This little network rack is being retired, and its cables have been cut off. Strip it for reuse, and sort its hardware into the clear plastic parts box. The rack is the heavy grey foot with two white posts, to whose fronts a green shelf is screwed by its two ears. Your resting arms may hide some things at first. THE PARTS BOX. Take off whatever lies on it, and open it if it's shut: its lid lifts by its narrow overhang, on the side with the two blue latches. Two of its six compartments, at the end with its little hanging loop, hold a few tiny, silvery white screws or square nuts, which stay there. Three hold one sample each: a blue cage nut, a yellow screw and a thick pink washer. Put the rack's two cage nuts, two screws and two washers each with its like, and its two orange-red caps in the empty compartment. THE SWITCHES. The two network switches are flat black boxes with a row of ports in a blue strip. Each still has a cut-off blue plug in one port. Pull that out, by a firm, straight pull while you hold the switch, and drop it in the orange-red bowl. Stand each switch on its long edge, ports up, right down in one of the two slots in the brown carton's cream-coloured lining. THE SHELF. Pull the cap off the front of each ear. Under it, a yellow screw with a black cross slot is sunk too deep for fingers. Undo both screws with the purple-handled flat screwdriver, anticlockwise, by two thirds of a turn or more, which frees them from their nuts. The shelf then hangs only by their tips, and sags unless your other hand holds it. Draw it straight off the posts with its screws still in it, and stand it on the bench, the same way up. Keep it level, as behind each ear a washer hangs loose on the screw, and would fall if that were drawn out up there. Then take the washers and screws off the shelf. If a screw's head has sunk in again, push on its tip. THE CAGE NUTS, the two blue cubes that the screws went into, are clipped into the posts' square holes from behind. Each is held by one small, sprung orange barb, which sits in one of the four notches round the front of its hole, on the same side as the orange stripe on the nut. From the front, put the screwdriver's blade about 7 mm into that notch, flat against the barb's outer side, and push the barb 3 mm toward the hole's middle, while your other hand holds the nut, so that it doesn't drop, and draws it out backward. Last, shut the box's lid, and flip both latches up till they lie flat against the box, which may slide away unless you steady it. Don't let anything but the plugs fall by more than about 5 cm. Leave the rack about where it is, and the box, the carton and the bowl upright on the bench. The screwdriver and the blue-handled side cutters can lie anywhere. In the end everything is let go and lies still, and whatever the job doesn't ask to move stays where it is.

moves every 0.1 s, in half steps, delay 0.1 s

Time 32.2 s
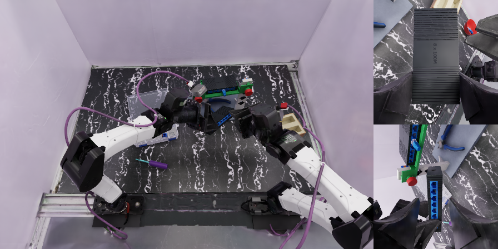C559 R540679364483554583539581456048 L520687362583545532555443439066

R501504497
R501504497
R501504497
R501504497
R501504497
R501504497
R501504497
R499504498
R499506498
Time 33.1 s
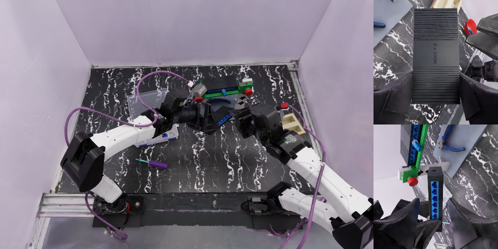C559 R540678364483553583538581456048 L520687362583545532555443439066

R499506498
R494512509
R490518521501498502500
R484524527
R480524529
R481516526
R485508521
